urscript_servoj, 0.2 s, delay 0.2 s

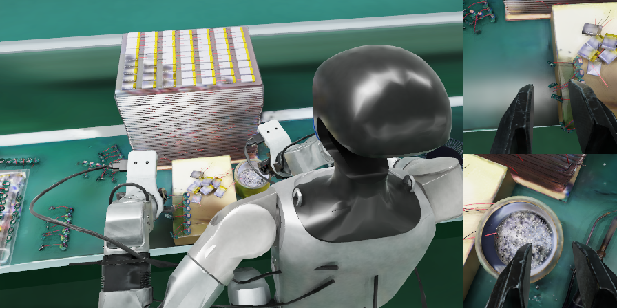R joints -51 -15 55 -20 107 36 -91, 242 43 80, 55 21 -81, 36 -93 0, 31. L joints 51 53 76 -47 -86 70 -6, 154 292 141, 66 -4 -75, -6 -100 0, 25. Camera -217 184 723, 61 -8 -79, -12 -99 0
servoj([-0.8838, -0.2549, 0.9593, -0.3538, 1.8660, 0.6217, -1.5965]) # right
rq_move(159) # right
servoj([0.8860, 0.9257, 1.3261, -0.8167, -1.5020, 1.2208, -0.0977]) # left
rq_move(176) # left

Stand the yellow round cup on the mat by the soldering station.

servoj([-0.8916, -0.2546, 0.9579, -0.3551, 1.8636, 0.6185, -1.5956]) # right
rq_move(162) # right
rq_move(177) # left
